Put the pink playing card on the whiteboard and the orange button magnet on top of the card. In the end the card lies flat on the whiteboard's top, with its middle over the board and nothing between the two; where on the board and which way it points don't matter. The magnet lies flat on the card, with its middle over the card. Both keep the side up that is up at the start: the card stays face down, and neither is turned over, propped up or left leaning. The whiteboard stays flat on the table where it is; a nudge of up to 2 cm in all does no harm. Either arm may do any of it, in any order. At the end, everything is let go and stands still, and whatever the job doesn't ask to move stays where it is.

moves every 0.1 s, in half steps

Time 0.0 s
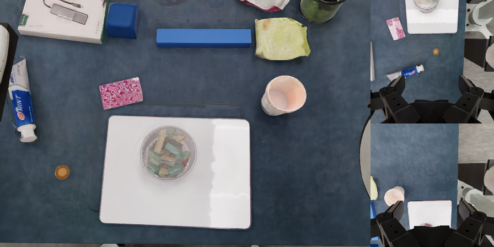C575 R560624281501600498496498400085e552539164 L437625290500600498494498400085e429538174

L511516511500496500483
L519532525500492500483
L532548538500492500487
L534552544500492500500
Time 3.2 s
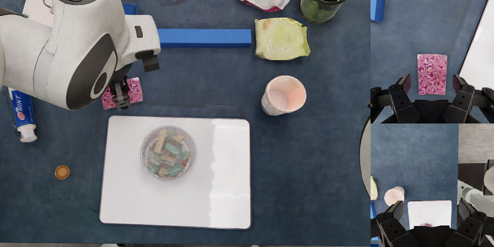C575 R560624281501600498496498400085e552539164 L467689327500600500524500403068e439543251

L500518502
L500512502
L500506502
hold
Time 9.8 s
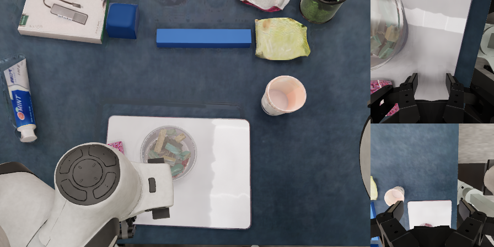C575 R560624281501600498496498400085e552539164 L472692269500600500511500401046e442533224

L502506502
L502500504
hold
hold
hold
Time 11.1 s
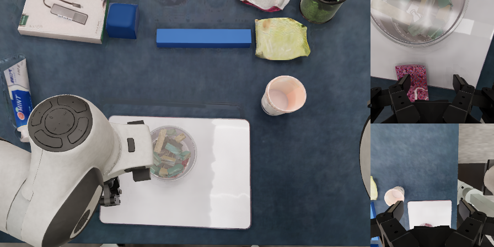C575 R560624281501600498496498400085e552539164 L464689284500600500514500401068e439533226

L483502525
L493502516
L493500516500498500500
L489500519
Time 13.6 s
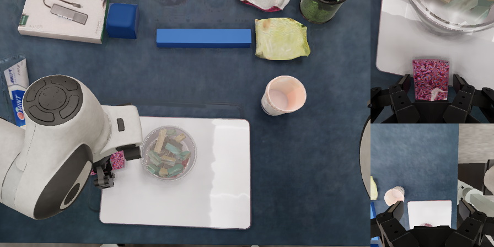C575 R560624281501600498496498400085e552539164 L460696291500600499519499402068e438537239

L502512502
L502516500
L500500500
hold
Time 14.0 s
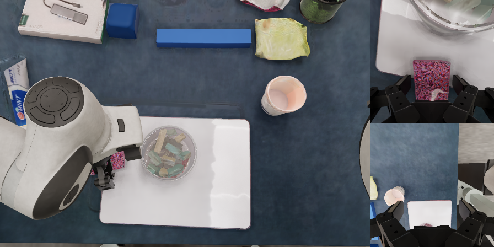C575 R560624281501600498496498400085e552539164 L460696291500600500519500402068e438538240

hold
hold
L500500498500500500478
L500498498500500500478
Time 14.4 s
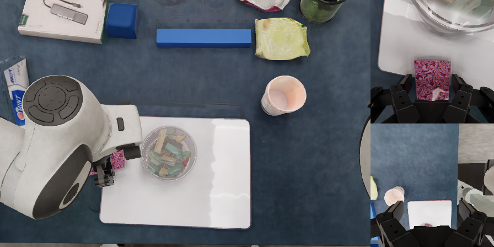C575 R560624281501600498496498400085e552539164 L460695291500600500520500402059e438537238

L500488494500500500482
L500486494498500500492
L500476492
L501470490
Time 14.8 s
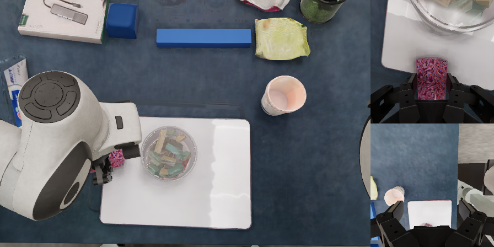C575 R560624281501600498496498400085e552539164 L460691290500600499520499402046e438535233

L501464486
L499456480
L499474484
L502492494
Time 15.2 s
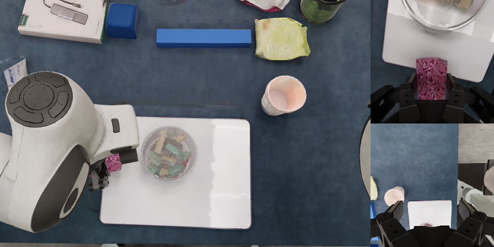C575 R560624281501600498496498400085e552539164 L460685287500600499520499402046e437532223

L502504502
hold
hold
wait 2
L505500484500502500500
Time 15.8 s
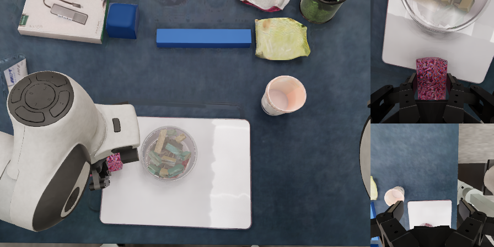C575 R560624281501600498496498400085e552539164 L460685288500600499519499402046e437532223

L510502465502504500500
L523502443502504500500
L531504436502504500500
L524502455
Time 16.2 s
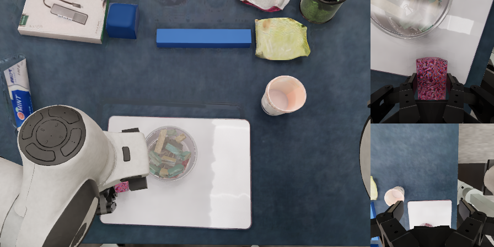C575 R560624281501600498496498400085e552539164 L464686277500600500516500401046e438532218

L526502469
L527504475500502500500
L535506470
L523504481
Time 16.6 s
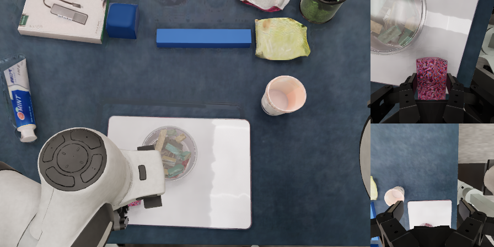C575 R560624281501600498496498400085e552539164 L470687272499600500515500401046e440531216

L513508489500502500500
L514514493
L516516491
L512514495
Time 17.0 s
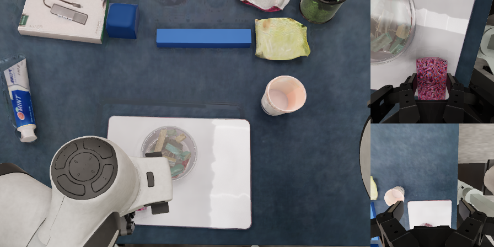C575 R560624281501600498496498400085e552539164 L472689270500600500514500401046e441532219

L508510496500502500500
L506512498
L506516498500502500500
L504514500
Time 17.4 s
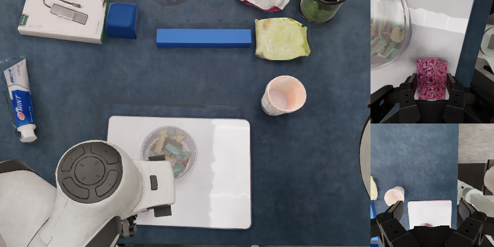C575 R560624281501600498496498400085e552539164 L473691269499600500512500401046e442533222

L502508500
hold
hold
hold
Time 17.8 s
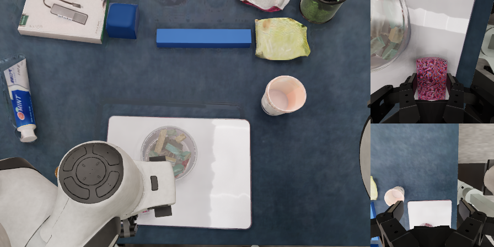C575 R560624281501600498496498400085e552539164 L473692269499600500512500401046e442533225

L502506500500502500508
L502514500500502500508
L500514500500500500519
L500510502500500498514
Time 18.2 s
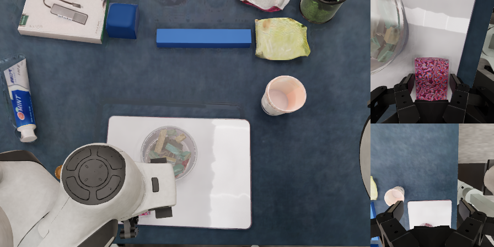C575 R560624281501600498496498400085e552539164 L473694269500600500511500401062e442534226

L496482504500500500510
L494462502
L468446510
L451446517
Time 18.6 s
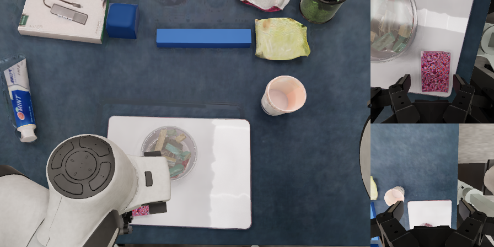C575 R560624281501600498496498400085e552539164 L469686271499600501511501401068e440532215

L433470525
L431486526
L451500519
L451500521500500500482
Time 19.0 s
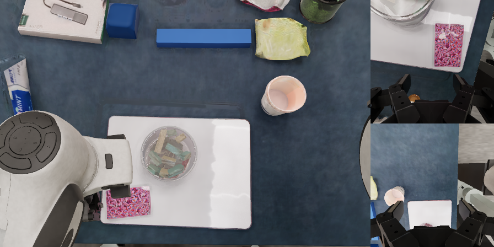C575 R560624281501600498496498400085e552539164 L457683276499600500512500401066e437531210

L445500523500500500482
L447500521500500500486
L453504520
L465508518
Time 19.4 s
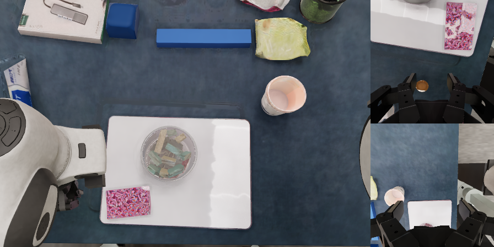C575 R560624281501600498496498400085e552539164 L447683280499600500512500401050e435531211

L459510520
L471508514
L482510509
L484512507
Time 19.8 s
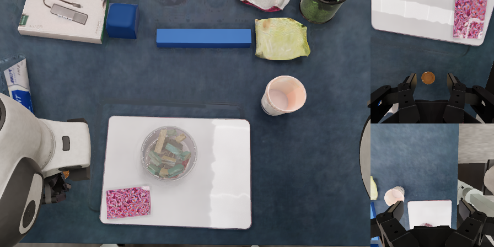C575 R560624281501600498496498400085e552539164 L442685283499600500512500401050e434531216

L482514507
L486512507
L490510507
L492506504
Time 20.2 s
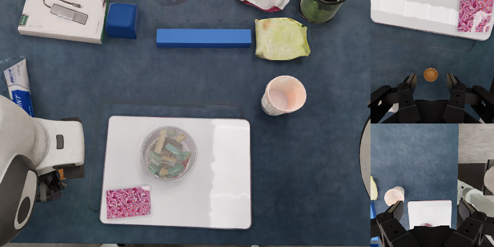C575 R560624281501600498496498400085e552539164 L439687284499600500512500401050e433532220

L494510502
L496512500
L496516500
L498510502
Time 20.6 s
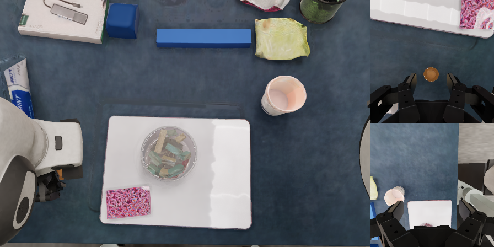C575 R560624281501600498496498400085e552539164 L438689284499600500512500401050e433532223

hold
hold
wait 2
L498510500
L496522500
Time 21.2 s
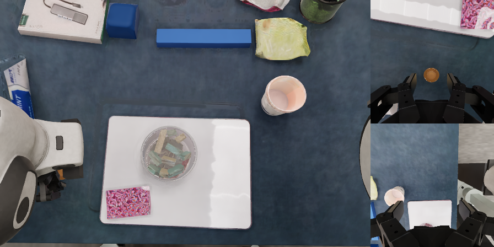C575 R560624281501600498496498400085e552539164 L438690284499600500512500401050e433532225

L496526502
L498522502
L498512502
L498508502
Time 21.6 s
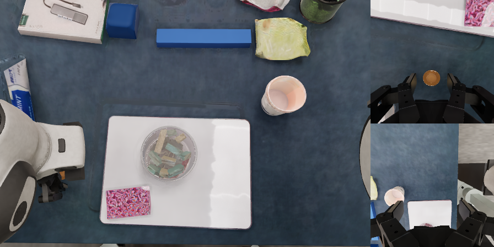C575 R560624281501600498496498400085e552539164 L438694284499600500512500401050e431534232

L500506502500500500460
L502504502500500500460
L502500500502500500460
L500498500502500500464
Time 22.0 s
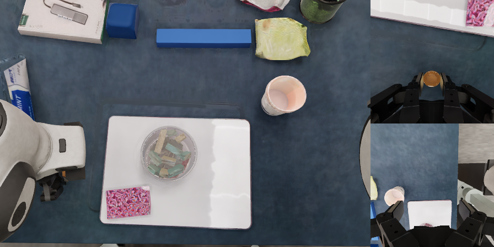C575 R560624281501600498496498400085e552539164 L438694284499600500512501401027e431534233

L500496500500500500473
L500494500500500500473
L500480500500502500473
L498468498
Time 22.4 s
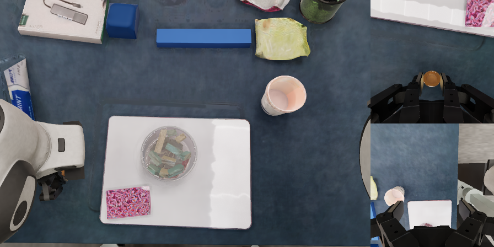C575 R560624281501600498496498400085e552539164 L438692284499600501511501401027e432534229

L498454498
L500448498
L502468498
L502488498
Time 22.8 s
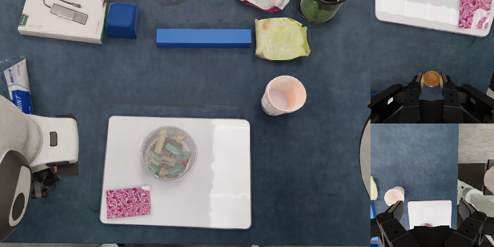C575 R560624281501600498496498400085e552539164 L438684284499600501511501401027e434531216

L500504498
hold
hold
hold
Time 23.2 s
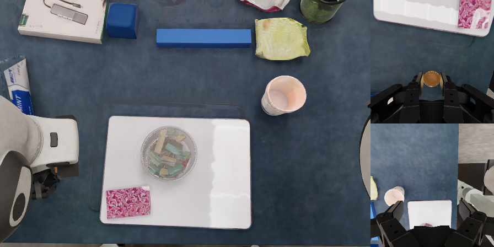C575 R560624281501600498496498400085e552539164 L438684284499600500511500401027e434531217

L518500493
L537502484
L561502473
L566500469
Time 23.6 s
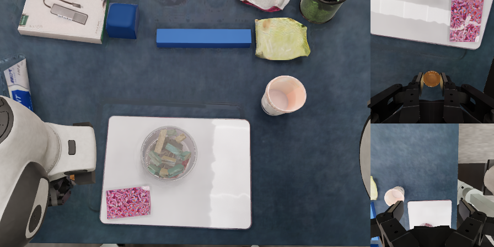C575 R560624281501600498496498400085e552539164 L446685281499600500511500401027e435531215

L553500475
L553500475
L557502473
L557502473
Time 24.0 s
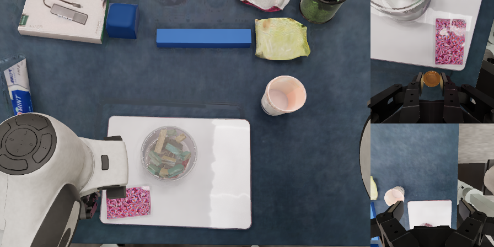C575 R560624281501600498496498400085e552539164 L458685275499600500510500401027e438531213

L551506477
L541510482
L545512480
L531508486
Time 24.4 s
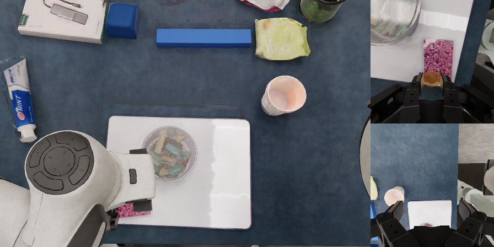C575 R560624281501600498496498400085e552539164 L466687271499600500511501401027e440531214

L520510493
L516516493
L518518493
L514514495
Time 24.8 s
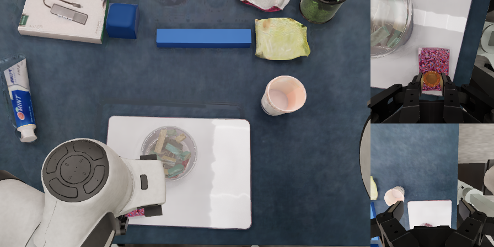C575 R560624281501600498496498400085e552539164 L470689270499600500511500401027e441532218

L510510497
L506508498
L504510498
L504512500
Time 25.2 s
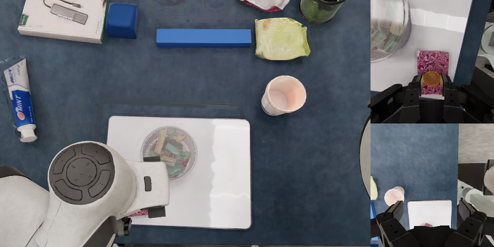C575 R560624281501600498496498400085e552539164 L471691269499600501511501401027e442532221

L504516498
L504510500
hold
hold
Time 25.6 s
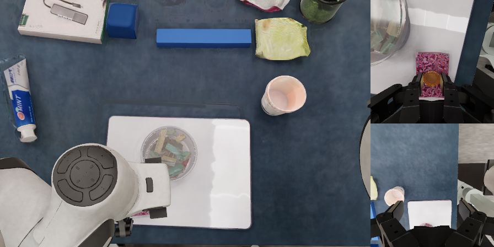C575 R560624281501600498496498400085e552539164 L471692269499600501511501401027e441533225

hold
hold
L500500498500500500515
L500500498500500500515
L500498498500500500515
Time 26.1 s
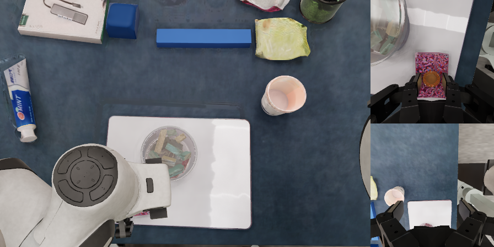C575 R560624281501600498496498400085e552539164 L471692269499600501511501401034e441533225

L500496500500500500507
L500484500
L500472500
L500448500500500500518
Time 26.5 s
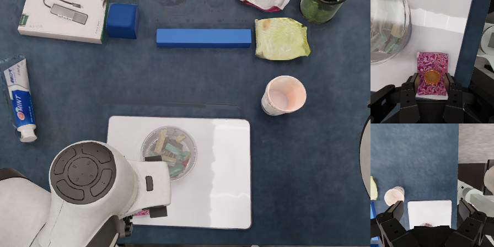C575 R560624281501600498496498400085e552539164 L471689269500600501511501401044e441532217

L498432498500500500518
L498422498500500500514
L496424496500500500505
L498442498
